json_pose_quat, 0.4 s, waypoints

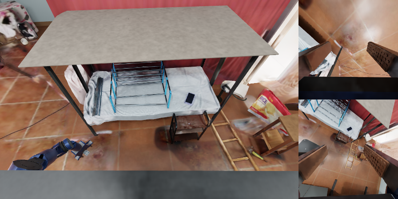R 285 -444 948, 54 0 -84, 47 -83 30, 75. L 360 459 234, 20 10 -97, -82 56 -11, 75. Base. Head 0 52. Camera 22 -1 1282, 61 0 -79, 0 -100 0
{"right": {"position": [0.285, -0.444, 0.948], "rotation": [0.083, 0.918, 0.280, 0.270], "gripper": 0.075}, "left": {"position": [0.360, 0.459, 0.234], "rotation": [0.113, -0.471, 0.875, -0.004], "gripper": 0.075}, "base": [0.000, 0.000, 0.000], "head": [0.000, 0.910]}

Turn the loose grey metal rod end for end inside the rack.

{"right": {"position": [0.285, -0.444, 0.949]}, "left": {"position": [0.361, 0.458, 0.234]}, "base": [0.017, -0.011, -0.018]}
